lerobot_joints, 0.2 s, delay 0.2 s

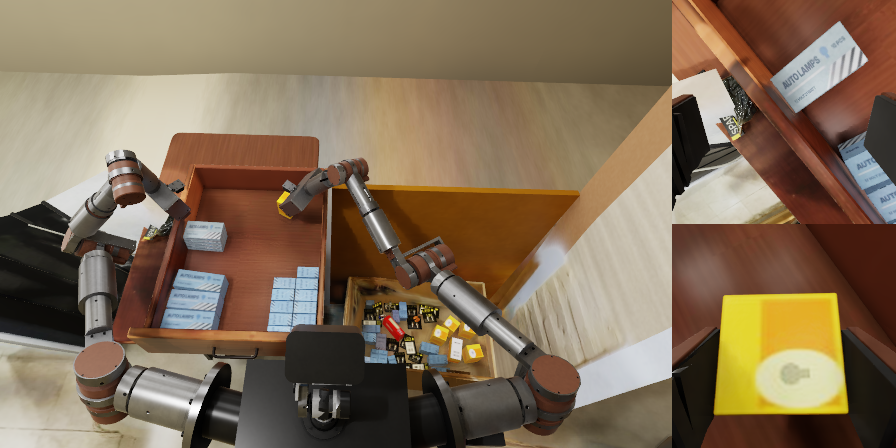R joints -20 111 90 -36 12 75 -29, 603 138 91, 29 51 -81, 87 -50 0, 48. L joints -157 -52 121 -118 -71 131 -28, 479 423 226, 30 -1 -95, -62 -76 -18, 72. Camera -147 -5 1121, 54 0 -84, 2 -100 2
{"right_j1.pos": -19.8, "right_j2.pos": 110.9, "right_j3.pos": 89.8, "right_j4.pos": -36.2, "right_j5.pos": 12.1, "right_j6.pos": 75.5, "right_j7.pos": -29.4, "right_grip.pos": 66, "left_j1.pos": -157.1, "left_j2.pos": -52.4, "left_j3.pos": 121.5, "left_j4.pos": -117.7, "left_j5.pos": -70.6, "left_j6.pos": 130.5, "left_j7.pos": -28.3, "left_grip.pos": 100}

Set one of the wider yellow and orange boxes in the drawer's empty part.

{"right_j1.pos": -21.3, "right_j2.pos": 110.8, "right_j3.pos": 89.7, "right_j4.pos": -36.4, "right_j5.pos": 12.1, "right_j6.pos": 74.3, "right_j7.pos": -29.9, "right_grip.pos": 63, "left_j1.pos": -157.1, "left_j2.pos": -52.4, "left_j3.pos": 121.5, "left_j4.pos": -117.7, "left_j5.pos": -70.6, "left_j6.pos": 130.5, "left_j7.pos": -28.3, "left_grip.pos": 99}
